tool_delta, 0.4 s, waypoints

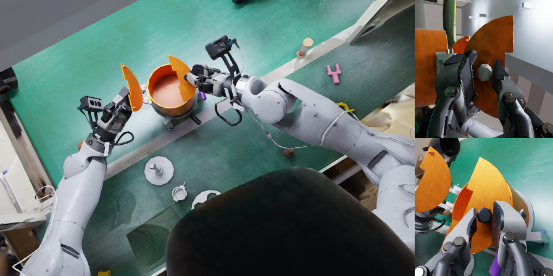R -43 806 332, -84 36 41, 55 57 62, 17. L -213 821 287, 52 -32 79, -38 -92 -12, 17. Camera 1037, 0 98 19, 100 0 0

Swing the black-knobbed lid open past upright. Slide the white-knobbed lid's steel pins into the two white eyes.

R505511489522515524487 L500498500496501497486
